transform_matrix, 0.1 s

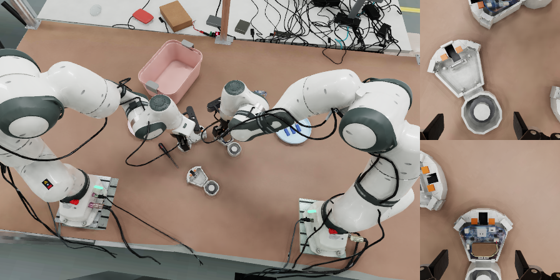R 333 -69 71, 0 0 -100, 61 -79 0, 86. L 274 123 69, 8 -16 -98, -90 -44 0, 89. Camera -184 -28 1122, 41 3 -91, 10 -99 2
right matrix: 0.789 0.615 0.000 0.333 0.615 -0.789 0.002 -0.069 0.001 -0.001 -1.000 0.071; gripper: 0.086
left matrix: 0.429 -0.900 0.080 0.274 -0.886 -0.436 -0.156 0.123 0.175 -0.004 -0.985 0.069; gripper: 0.089

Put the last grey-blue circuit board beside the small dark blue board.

right matrix: 0.788 0.615 0.000 0.333 0.615 -0.788 0.002 -0.069 0.001 -0.001 -1.000 0.071
left matrix: 0.430 -0.899 0.079 0.272 -0.886 -0.437 -0.154 0.125 0.174 -0.004 -0.985 0.069
